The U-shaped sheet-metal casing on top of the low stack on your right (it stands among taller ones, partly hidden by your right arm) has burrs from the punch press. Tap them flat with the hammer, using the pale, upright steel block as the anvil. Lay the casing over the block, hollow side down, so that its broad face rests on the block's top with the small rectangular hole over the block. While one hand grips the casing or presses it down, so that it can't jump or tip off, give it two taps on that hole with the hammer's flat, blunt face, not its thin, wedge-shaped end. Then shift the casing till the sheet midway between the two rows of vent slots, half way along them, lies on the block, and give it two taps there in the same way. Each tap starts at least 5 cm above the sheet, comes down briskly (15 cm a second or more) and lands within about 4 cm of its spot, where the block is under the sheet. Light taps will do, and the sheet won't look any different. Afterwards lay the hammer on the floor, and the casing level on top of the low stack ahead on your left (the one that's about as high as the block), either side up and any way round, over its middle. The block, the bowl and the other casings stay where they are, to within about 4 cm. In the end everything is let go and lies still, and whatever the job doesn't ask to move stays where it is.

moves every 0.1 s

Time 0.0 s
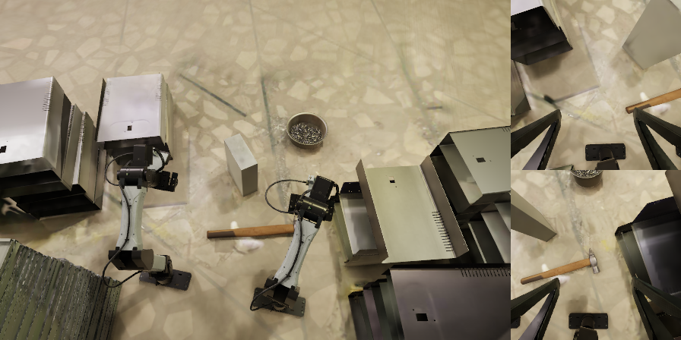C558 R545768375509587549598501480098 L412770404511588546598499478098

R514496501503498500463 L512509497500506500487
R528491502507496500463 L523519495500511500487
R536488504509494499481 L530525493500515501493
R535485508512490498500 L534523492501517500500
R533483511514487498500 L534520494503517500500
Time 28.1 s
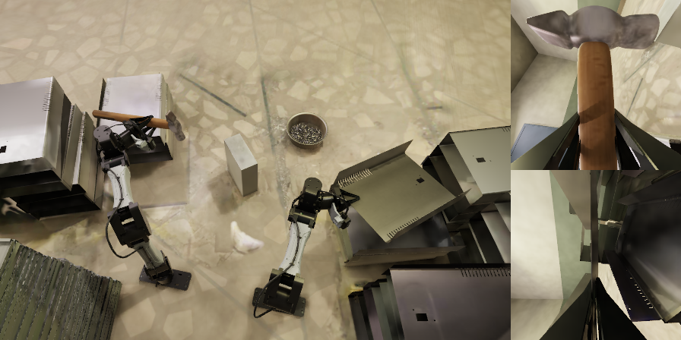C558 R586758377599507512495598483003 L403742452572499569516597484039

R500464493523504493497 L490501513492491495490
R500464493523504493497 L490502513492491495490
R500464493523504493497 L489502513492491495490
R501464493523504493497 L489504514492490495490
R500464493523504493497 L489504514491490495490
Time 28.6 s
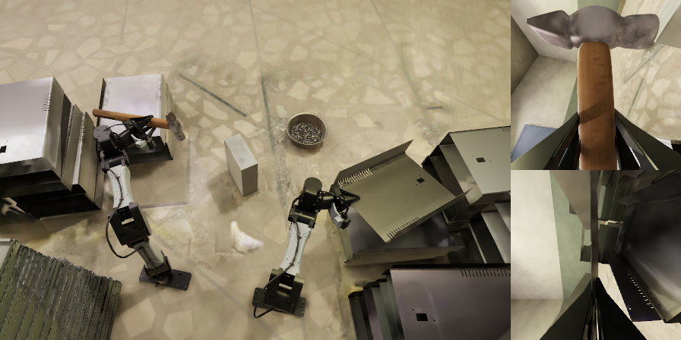C558 R586758376599507511495599484003 L403742451573499569516598485039

R500465493522504493497 L489504514491490495490
R501467494521504493497 L489504514491490495490
R501469495521503493497 L489505514491490494490
R500470496521503493497 L489506514491490494490
R500471497520502494497 L489506514491490494490
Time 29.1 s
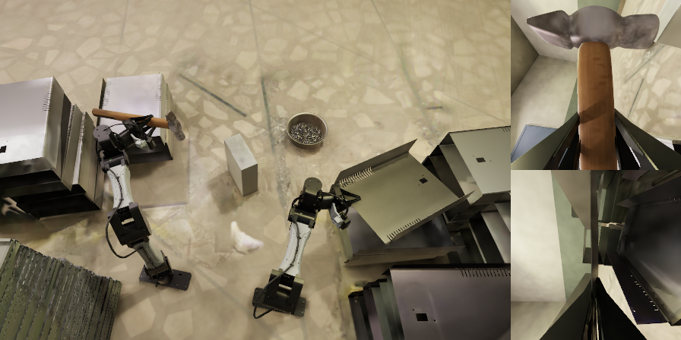C558 R586756375599506510496599486003 L403741451573499569516598485039

R500472497520502494497 L489506514491490494490
R501473498519502494497 L489506514491490494490
R501473498519501494497 L489507514491491494490
R500473498519501494497 L489507514491490494490
R500473498519501494497 L489506514491491495490
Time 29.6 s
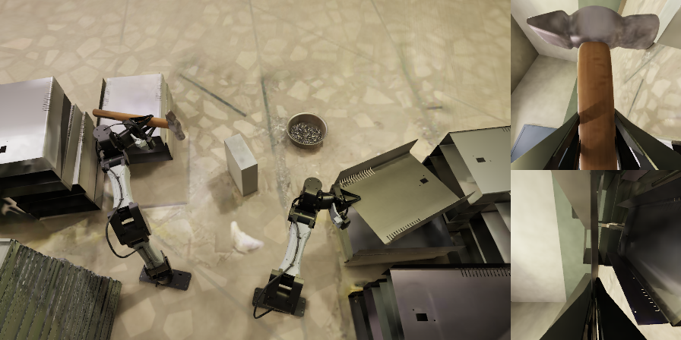C558 R586756375599505509496599487003 L403741451573499569516597484039

R500473498518501494497 L489506513492491495490
R500473498518501494497 L490506513492491496490
R500473498519501494497 L490506513492491496490
R500473498519501494497 L490506513492491496490
R500473498519501494497 L490506513492491496490
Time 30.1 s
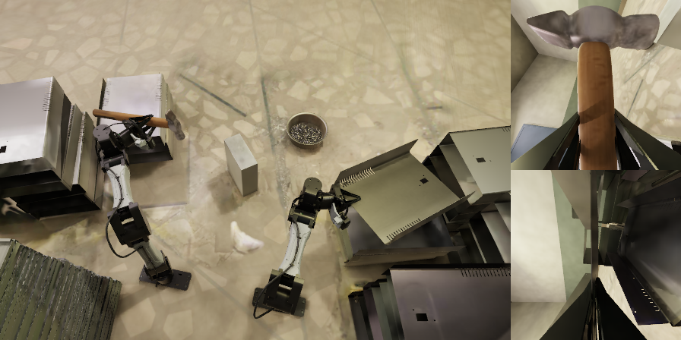C558 R586756375599505509496599487003 L403741452573499569517597484039

R500473498519501494497 L490506513493491496490
R500473498519501494497 L490507513493491496490
R500473498519501494497 L490506513493491496490
R500474498518501494497 L490507512493491496490
R500476499516501495497 L490507513493491496490
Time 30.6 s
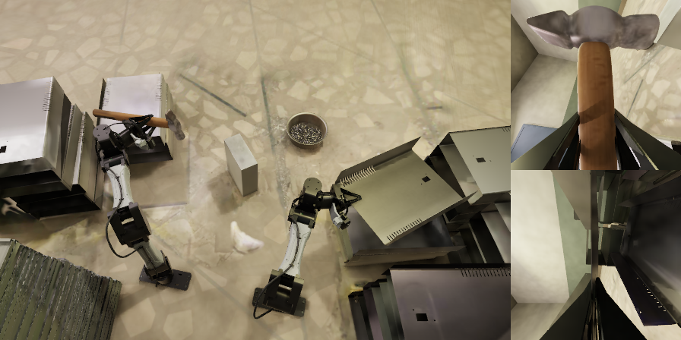C558 R586754375600503508497600491003 L403741452573499569517597484039

R500479499514500496497 L490507513493491496490
R500483501512500496497 L490507513493491496490
R500486503511499497497 L490507513493491496490
R500488504510498497497 L490507513493491496490
R500489505509497497497 L490506512493491496490
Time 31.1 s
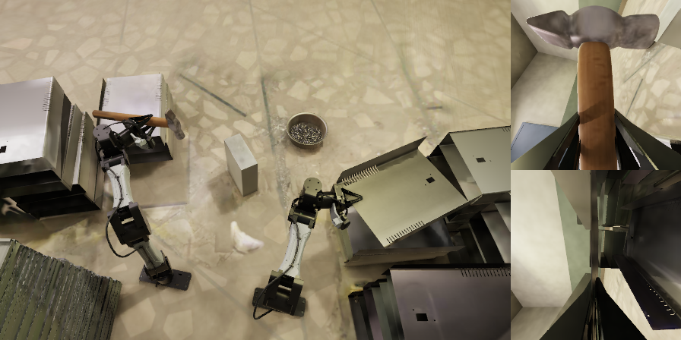C558 R586752373600502505498600495003 L402742453571500570518597482039

R500490506509497497497 L492505510494492497490
R500490506509497497497 L494502507496494498490
R500490506509497497497 L497499504498496499490
R500490506509497497497 L498497502
R500491506508497497497 L499496501
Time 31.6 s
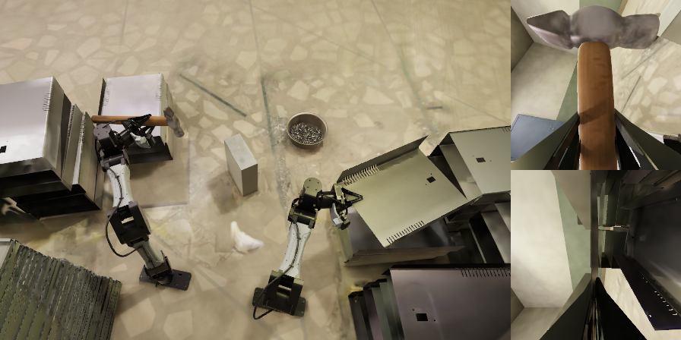C558 R586751373600501505499600497003 L401744454568502574521595478039

R500492506508497498497 L499496501
R500493506507497498497 L500496501
R500494506506497498497 L500496501
R500494506506497498497 L500495501
R500494506506497498497 L500496501
R500494506506497498497 L500496501
R500494506506497498497 L500496501
R500494506506497498497 L499495501
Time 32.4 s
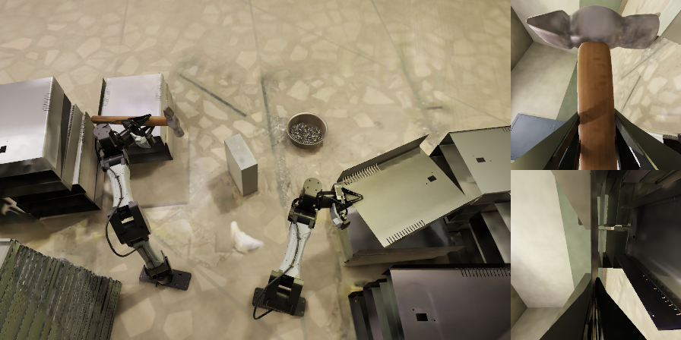C558 R586750373600500505500600499003 L400744455567502574522595478039

R500494506505497498497 L499496501
R500496506504497499497 L499496500
R500498505502497499497 L500497500
R500500505 L500497500
R500501505 L500497500
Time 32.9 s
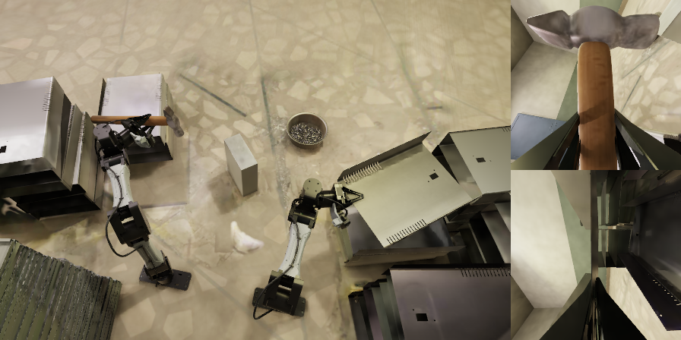C558 R586749373600499505501600503003 L400744455567502574522595478039

R500501505 L500497500
R500502505 L500497500
R500502505 L500497500
R500502505 L500497500
R500502505 L501497499
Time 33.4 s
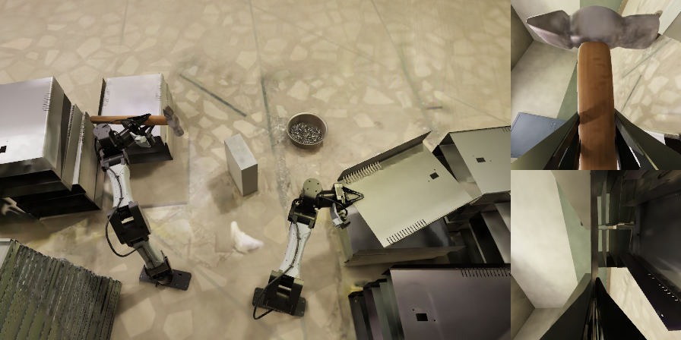C558 R586749373600498505501600504003 L400743455566502575522595479039

R500502505 L501497499
R500502505 L501498499
R500502505 L500498499
R500502505 L500498499
R500502504 L500498499
R501502503 L501498499
R501502502 L501498499
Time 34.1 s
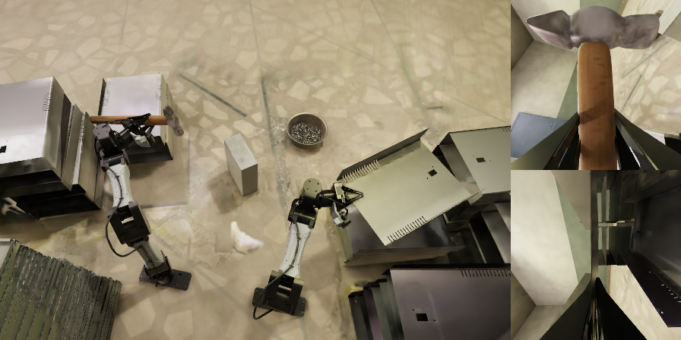C558 R586749375600498508501600504003 L400743455566502575522595479039

R501502500 L501498499
R501502500 L501498499
R501503499 L501498499
R501502499 L500498499
R501497501500499499497 L500498499
R500491504501498497497 L500498499
R499481507501495493497 L501498499
R499471509502493490497 L501498499
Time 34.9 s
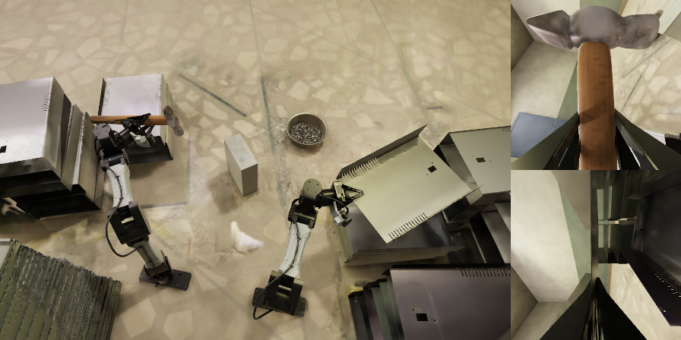C558 R586746376599496511504600503003 L400743455566502575522595479039

R497463511503491487497
R496458512503489484497
R494454512502489482497
R493451513502489480497
R490450513501489479497
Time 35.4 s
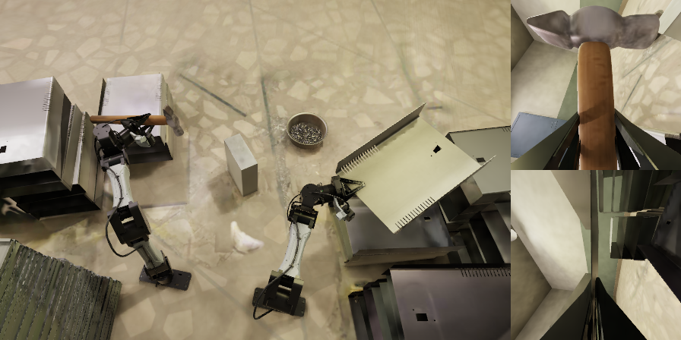C558 R584735378597481517518598505003 L400743455566501575522595479039

R489448513501489477497
R487446514500488476497
R484444514500488474497
R481442514500488473497
R478441514499488471497
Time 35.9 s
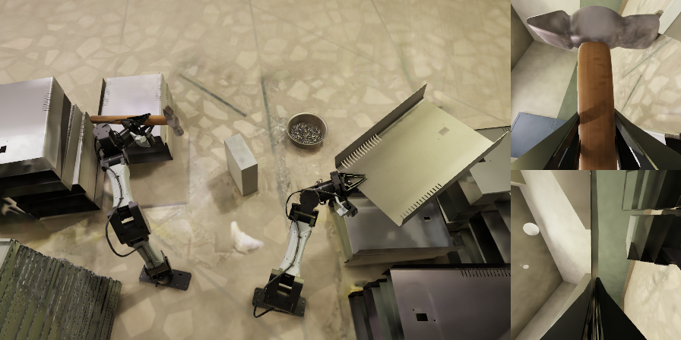C558 R582722377592465518534594507003 L400743455566502575522595479039

R476441514498488470497
R474442514497489468497
R472444514496490467497
R469446514494491466497
R467448515492493465497
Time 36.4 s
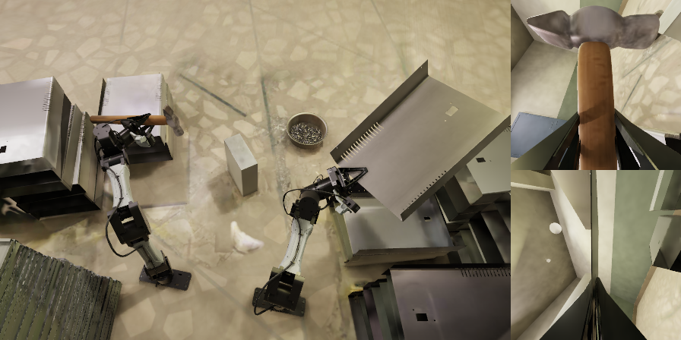C558 R578707374583446516553584509003 L400743455566502575522595479039

R465450516490495463497
R463453517488497463497
R462457518485499462497
R460461520483502462497
R460464522481504462497
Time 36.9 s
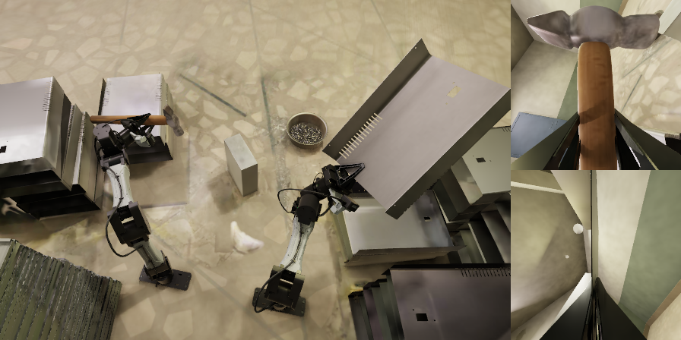C558 R571693369567427510573568505003 L400743455566502575522595479039

R460469525479507463497
R461473527477510464497
R462478530476513465497
R464482534475515467497
R467488539473518470497
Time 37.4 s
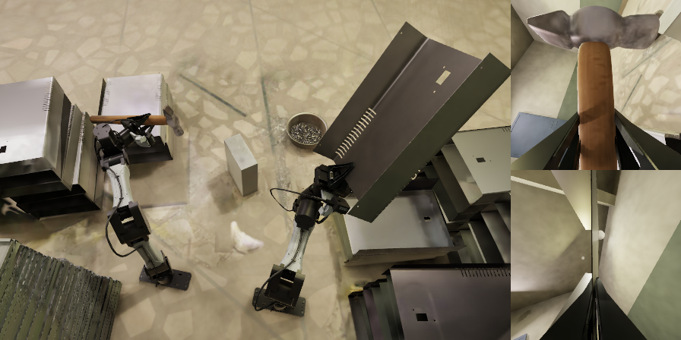C558 R560681361544410501589544489003 L400743455566502575522595479039

R471493544471520472497
R477499551469523476497
R484504558467525480497
R491508564465526484497
R497514568464528487497
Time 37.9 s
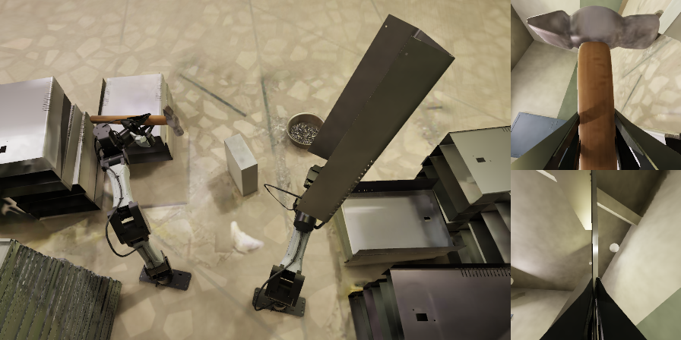C558 R548675357520402498590520462003 L400743455566502575522595479039

R502517568466528490497
R504519568466529491498
R509521566468530494498
R514523565469530497498
R517525564471531499498
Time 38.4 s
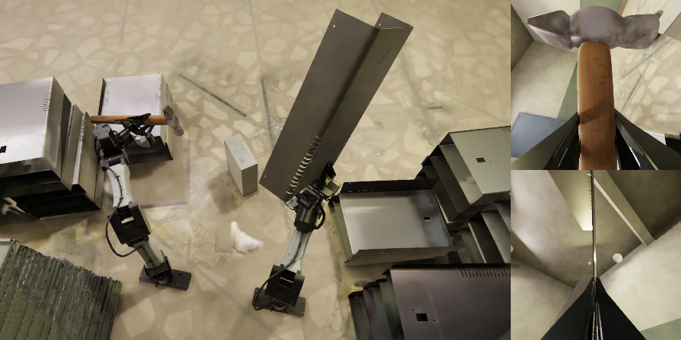C558 R541674359504400504574500433002 L400743455566502575522595479039

R520526564471531500498
R524526563473524504498
R527526562474516507498
R528528562474518507498
R530528561475515509498
